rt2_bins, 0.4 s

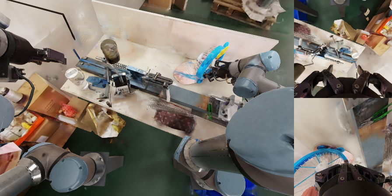R 523 -341 129, 37 37 -85, -71 71 0, 1. L 379 358 405, 46 0 -89, 0 100 0, 88. Camera 80 0 752, 42 2 -91, 3 -100 -1

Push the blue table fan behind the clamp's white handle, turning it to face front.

0 134 144 128 128 128 108 253 128 128 128 128 128 128 0
